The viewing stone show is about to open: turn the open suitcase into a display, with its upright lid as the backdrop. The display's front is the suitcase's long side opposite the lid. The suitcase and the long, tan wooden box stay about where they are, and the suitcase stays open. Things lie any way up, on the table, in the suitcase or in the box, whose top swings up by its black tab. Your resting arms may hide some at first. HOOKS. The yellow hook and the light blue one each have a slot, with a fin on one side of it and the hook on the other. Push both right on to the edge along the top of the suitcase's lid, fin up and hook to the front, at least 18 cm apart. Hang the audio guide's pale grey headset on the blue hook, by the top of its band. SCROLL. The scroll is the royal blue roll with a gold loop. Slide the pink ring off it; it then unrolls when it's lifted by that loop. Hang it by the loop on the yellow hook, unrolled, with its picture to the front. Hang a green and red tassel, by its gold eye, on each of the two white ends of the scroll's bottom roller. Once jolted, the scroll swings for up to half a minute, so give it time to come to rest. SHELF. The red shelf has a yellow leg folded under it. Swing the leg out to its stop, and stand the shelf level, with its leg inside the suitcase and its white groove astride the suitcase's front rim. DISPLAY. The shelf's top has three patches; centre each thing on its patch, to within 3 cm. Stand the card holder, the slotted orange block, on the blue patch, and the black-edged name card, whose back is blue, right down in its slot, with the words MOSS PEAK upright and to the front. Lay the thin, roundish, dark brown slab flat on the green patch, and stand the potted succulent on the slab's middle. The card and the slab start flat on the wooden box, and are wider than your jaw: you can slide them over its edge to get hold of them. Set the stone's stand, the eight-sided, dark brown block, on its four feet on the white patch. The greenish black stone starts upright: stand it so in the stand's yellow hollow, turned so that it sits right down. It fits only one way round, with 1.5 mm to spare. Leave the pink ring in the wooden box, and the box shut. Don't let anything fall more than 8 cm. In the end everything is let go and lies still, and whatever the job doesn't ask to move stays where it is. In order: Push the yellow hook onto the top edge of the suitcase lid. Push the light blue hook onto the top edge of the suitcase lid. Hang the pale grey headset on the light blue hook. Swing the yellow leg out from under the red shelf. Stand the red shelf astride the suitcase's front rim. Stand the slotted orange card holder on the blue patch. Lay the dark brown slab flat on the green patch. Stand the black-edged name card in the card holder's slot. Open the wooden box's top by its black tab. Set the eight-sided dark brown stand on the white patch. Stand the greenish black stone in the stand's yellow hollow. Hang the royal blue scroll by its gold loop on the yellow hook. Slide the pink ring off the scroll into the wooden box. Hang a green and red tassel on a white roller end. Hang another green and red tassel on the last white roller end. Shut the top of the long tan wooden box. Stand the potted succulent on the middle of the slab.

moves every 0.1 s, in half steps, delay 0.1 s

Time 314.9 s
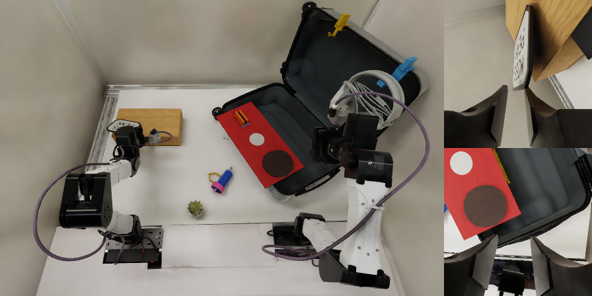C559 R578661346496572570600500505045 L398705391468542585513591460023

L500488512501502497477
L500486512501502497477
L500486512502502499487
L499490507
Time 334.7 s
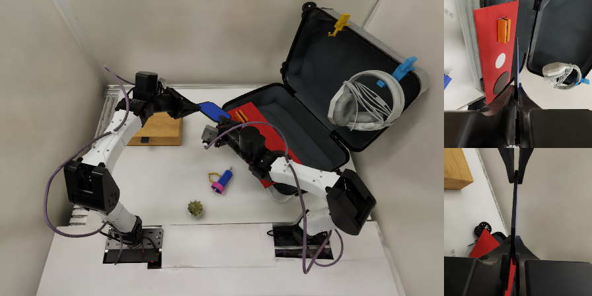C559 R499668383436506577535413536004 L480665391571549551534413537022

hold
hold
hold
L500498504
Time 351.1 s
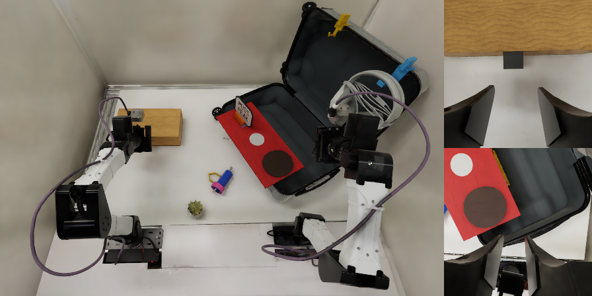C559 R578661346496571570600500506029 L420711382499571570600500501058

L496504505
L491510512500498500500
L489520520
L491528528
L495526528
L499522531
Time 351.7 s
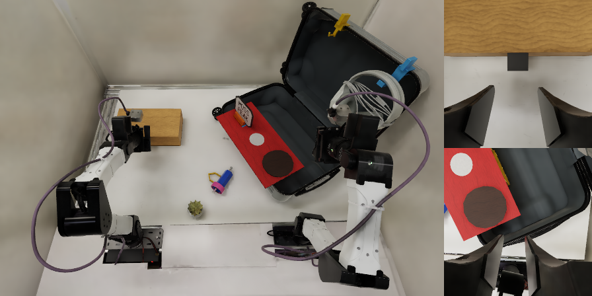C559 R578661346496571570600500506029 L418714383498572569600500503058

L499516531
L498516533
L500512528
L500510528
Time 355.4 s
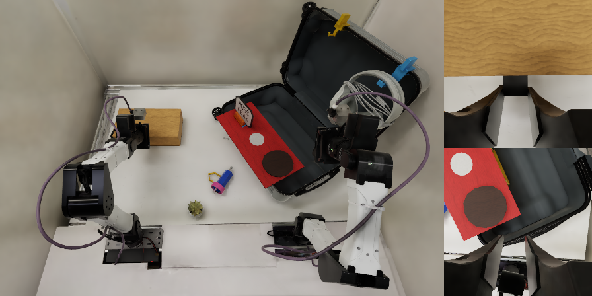C559 R578661346496571570600500506029 L419719390499571571600499501030

L496502498500498500494
L496502498500498500494
L496502498500498500504
L496502498
L496502498
L496502498
L496502498
L496502498
L496502498
L496502498
L496502498
L496502498
L496502498
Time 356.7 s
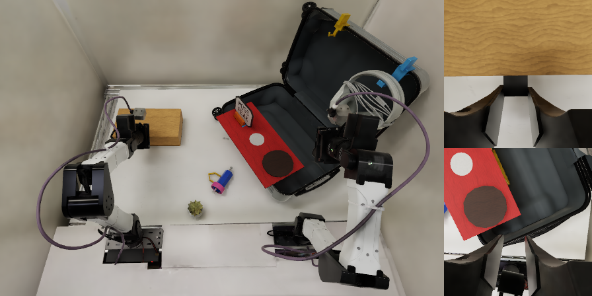C559 R578661346496571570600500506029 L419719390499570571600499501030

L496502498
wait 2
L497482499501498502500
L498464501505498502500
L498432505510498501500
L497402511517498502500
L498376524522500502500
L499358542529500502500
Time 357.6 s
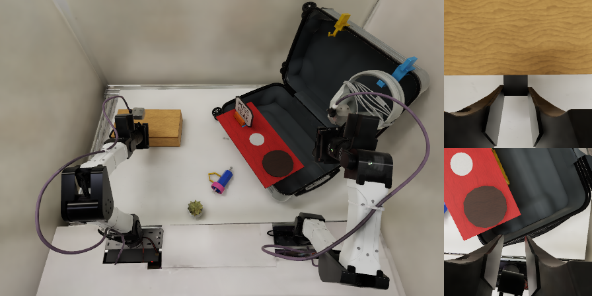C559 R578661346496571570600500506029 L418714389499570572600499502030

L501354559531500503500
L504350571536502503500
L504366569536502503500
L503360583542500501500
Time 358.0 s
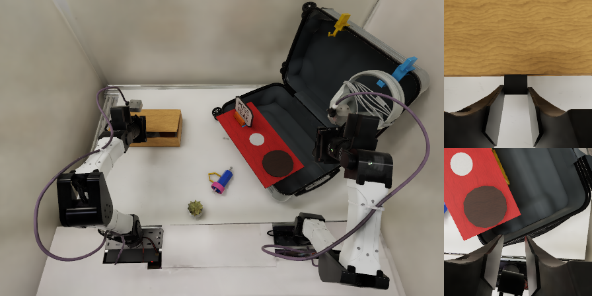C559 R578661346496571570600500506029 L418704391499569572600499502030

L503378579540500502500
L503364595545500502500
L504380588543500503500
L504374604545502502500
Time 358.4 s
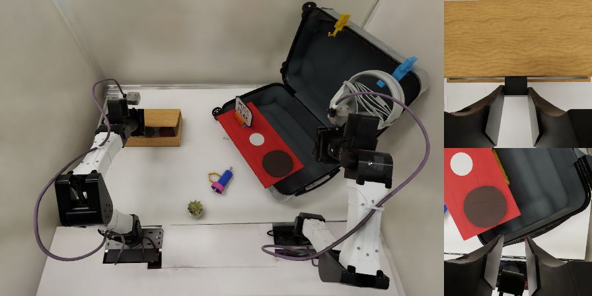C559 R578661346496571570600500506029 L418697395499566575600499502030

L504370617549502502500
L504378608548502503500
L505376619549502502500
L506378621551502501500
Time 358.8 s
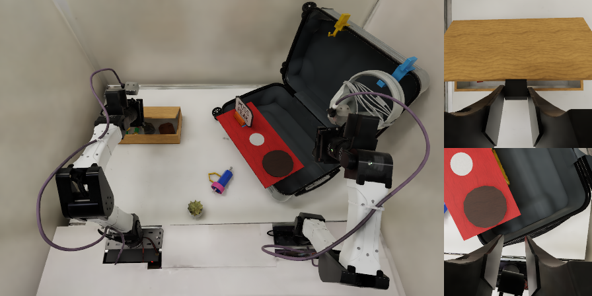C559 R578661346496571570600500506029 L417692402499562578600500502030

L507384611548502503500
L509398594545502502500
L510406595542502501500
L509404614545502502500
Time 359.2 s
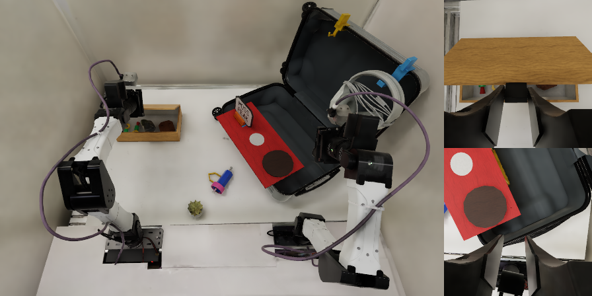C559 R578661346496571570600500506029 L417686410498556583600500503030

L509408610543502503500
L511424588538502502500
L512440585533502502500
L512444599531502503500
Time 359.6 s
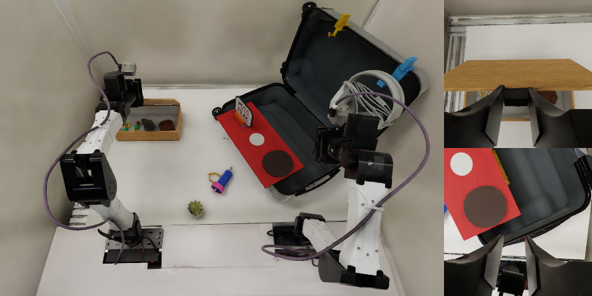C559 R578661346496571570600500506029 L416680420498547588600500503030

L512448599531504501500
L514460589526504501500
L513476575522502502500
L514482570517502502500
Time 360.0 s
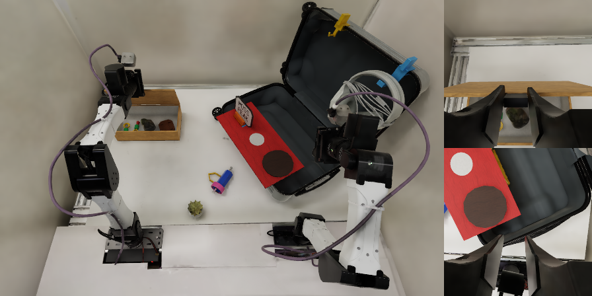C559 R578661346496571570600500506029 L416675431498537593600499503030

L515488567517502502500
L514494549513502502500
L516498544510502501500
L516502541507504501500
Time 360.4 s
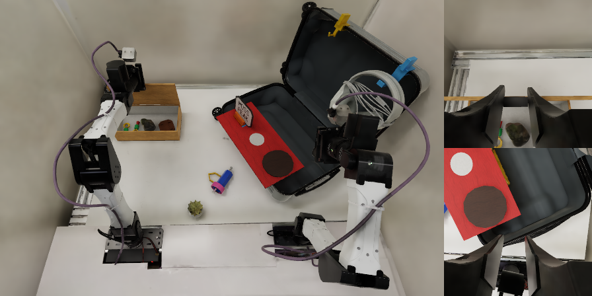C559 R578661346496571570600500506029 L416673437497531595600499503030

L515502542505504502500
L515504535
L516506532504502502500
L516508532
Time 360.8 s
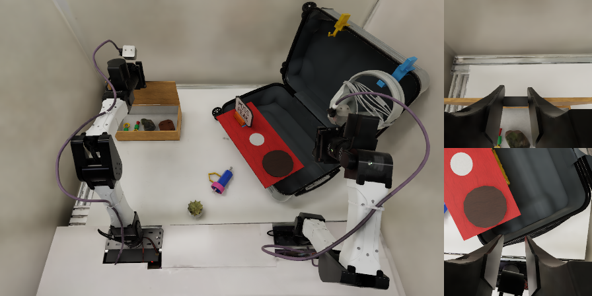C559 R578661346496571570600500506029 L416673440497529596600499503030

L515508535505502502500
L516510537
L516510528
L516510523
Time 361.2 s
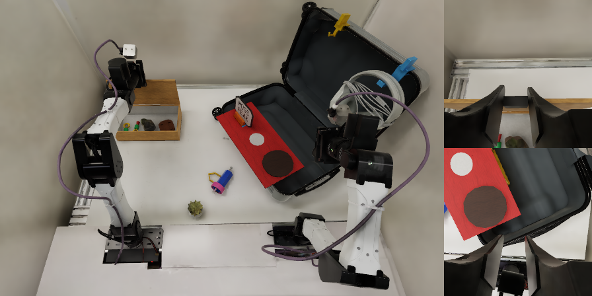C559 R578661346496571570600500506029 L415673443497527596600500503030

L517510518
L517510518
L516510516498502501525
L516510516498504501525
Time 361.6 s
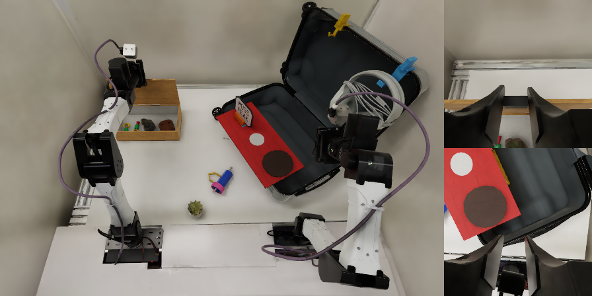C559 R578661346496571570600500506029 L415673444497527596600500503034

L517506513500504500520
L517484506
L514484501
L512484500
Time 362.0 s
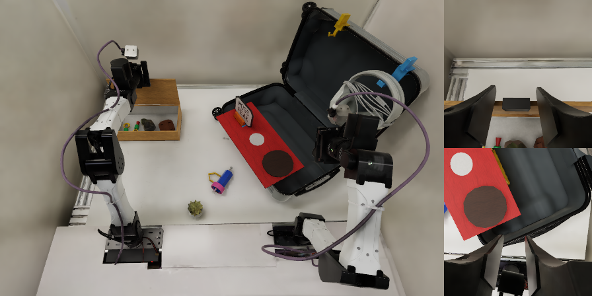C559 R578661346496571570600500506029 L415676445497528596600500504054

L509486500
L504486500
L503486501
L503486501
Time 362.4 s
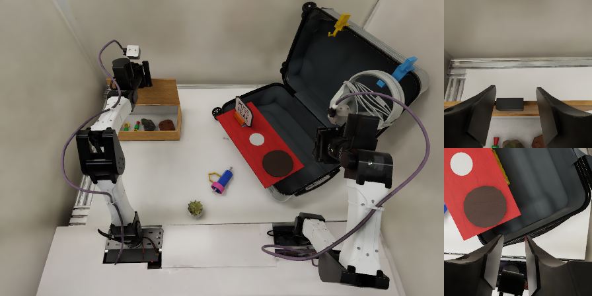C559 R578661346496571570600500506029 L417676445498529596600500503054

L501486502
L500486500
L500488500
L502490499
L502490499
L502490499
L500490500
L500492500
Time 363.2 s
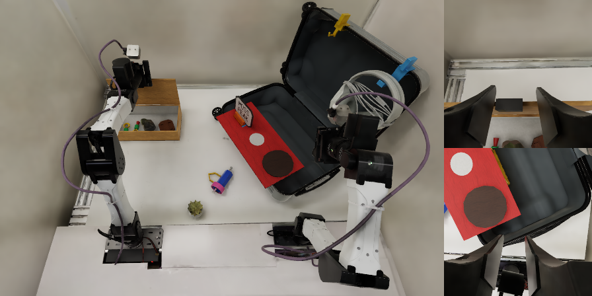C559 R578661346496571570600500506029 L417676445498528596600500502054

L500492500
L499494498
L499494498
L499496498
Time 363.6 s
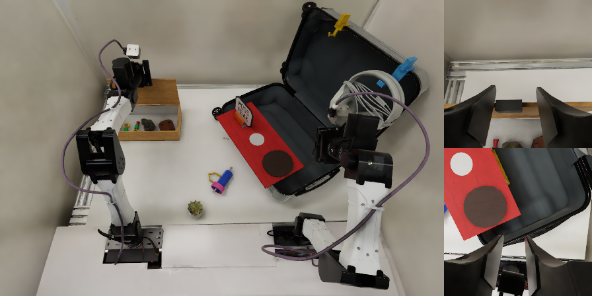C559 R578661346496571570600500506029 L417675446498527596600500502054

L499496498
L499496498
L499496498
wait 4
L499488498
L499480498
L499472498
L499466498
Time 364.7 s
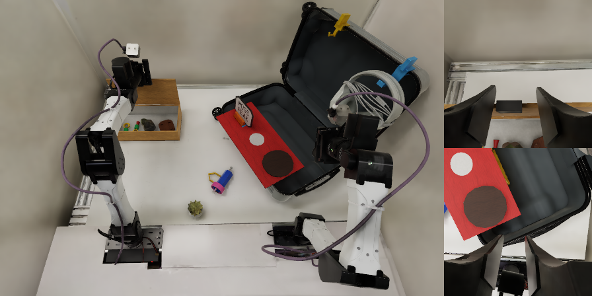C559 R578661346496571570600500506029 L417672446498526597600500502054

L500478496
L500494496
L501506481494500501500
L500508468491500500500
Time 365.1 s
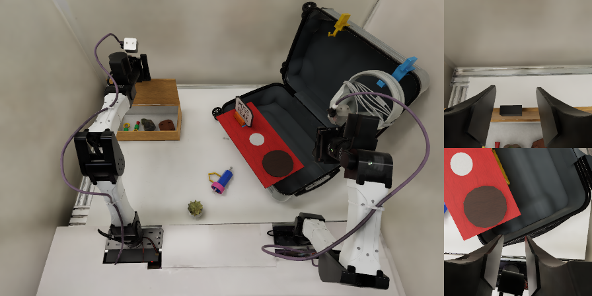C559 R578661346496571570600500506029 L417668446498524597600500502054

L496508449491498500500
L494512432488498500500
L494544425477498499508
L495572422465498499508
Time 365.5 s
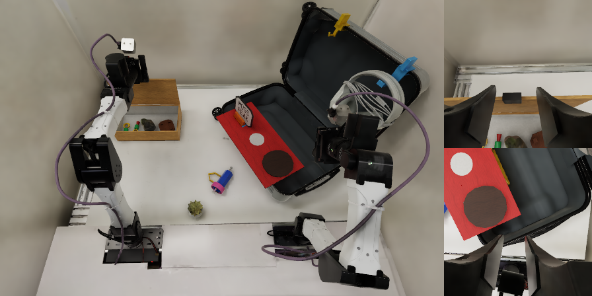C559 R578661346496571570600500506029 L418662437498523597600500502056

L494604425453498499515
L495628427443498498510
L493628435445498497507
L495628430443496498510
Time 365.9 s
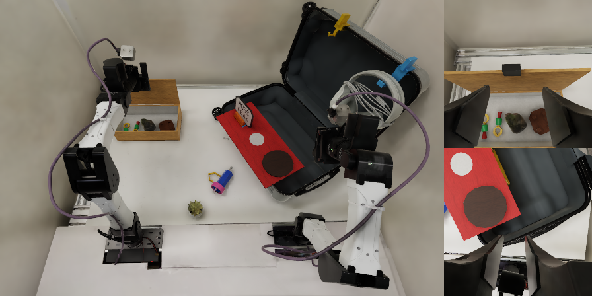C559 R578661346496571570600500506029 L418670428498538593600500502071

L495626422443496498510
L493614423448496497507
L495610418446496498507
L494606416448496497506
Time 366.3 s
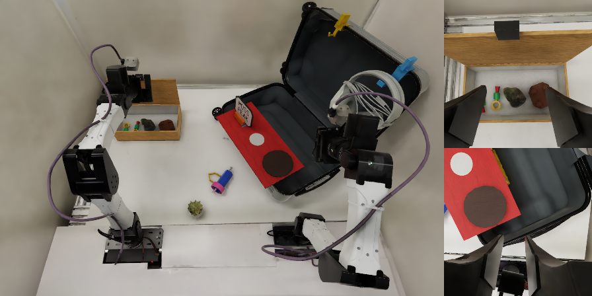C559 R578661346496571570600500506029 L418681420499555584600499502082

L494602416448496497505
L493588431458496499500
L492578438461496499500
L492572440465496499500
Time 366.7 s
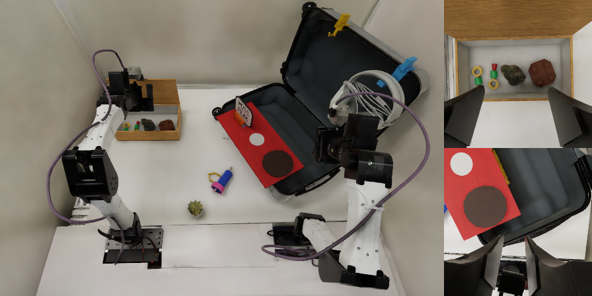C559 R578661346496571570600500506029 L419688412499567574600499502086

L493568442465496499500
L492564445468496500500
L492560449470496501500
L492556454472496500500
